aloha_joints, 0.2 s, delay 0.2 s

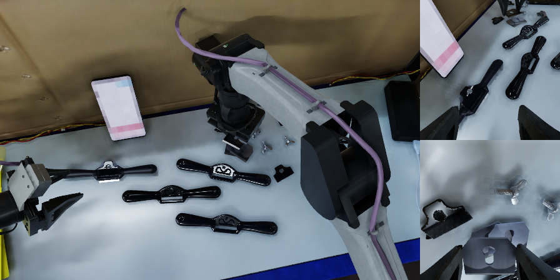R joints 21 144 124 -77 3 66, 428 -72 40, -9 -8 -99, -70 -71 13, 43. L joints 31 118 74 -61 63 107, 354 269 111, 36 -82 -44, -92 -40 1, 49. Camera 112 50 739, 41 -8 -91, -19 -98 0
[0.548, 2.064, 1.289, -1.063, 1.095, 1.861, 0.55, 0.368, 2.517, 2.167, -1.342, 0.047, 1.153, 0.48]

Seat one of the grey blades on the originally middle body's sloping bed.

[0.548, 2.064, 1.289, -1.063, 1.095, 1.861, 0.55, 0.481, 2.239, 1.811, -1.116, 0.207, 1.139, 0.42]
